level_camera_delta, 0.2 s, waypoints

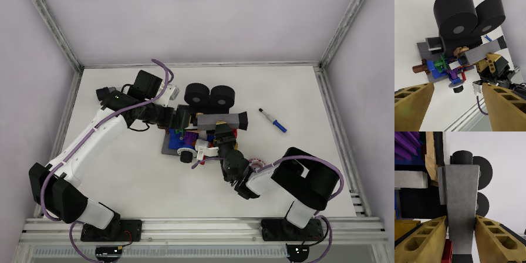R 63 803 474, -18 2 98, -2 -100 1, 40. L -85 730 461, 50 81 30, 84 -36 -41, 80. Camera 966, -2 87 49, 100 2 0

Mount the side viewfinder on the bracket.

R497494499501498503460 L500500500500500500501
